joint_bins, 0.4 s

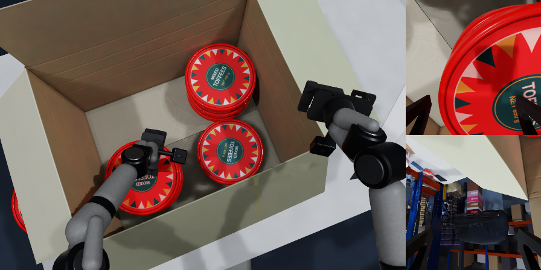R joints -113 46 -80 -64 -42 -50 -40, 550 -273 627, 68 -18 -71, 24 97 -1, 89. L joints -94 23 -114 -69 38 9 -48, 474 157 233, 0 -2 -100, -98 21 -1, 89. Camera 320 5 1356, 19 0 -98, -2 -100 0

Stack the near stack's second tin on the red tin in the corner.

128 128 128 128 128 128 128 255 120 143 117 114 142 155 134 254
